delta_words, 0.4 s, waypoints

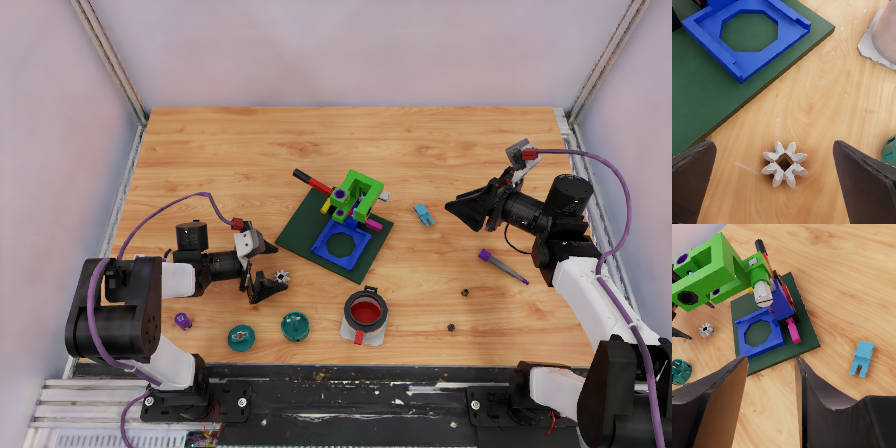R 213 734 492, -76 16 63, 64 38 67, 37. L -139 899 440, 92 29 28, 29 0 -96, 87. Camera 954, -2 86 52, 100 2 0

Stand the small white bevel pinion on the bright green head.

R left 1 down 5 near 1 tipnear 1 ccw 1 open 1 L right 4 up 2 near 7 cw 2 tipright 1 open 1
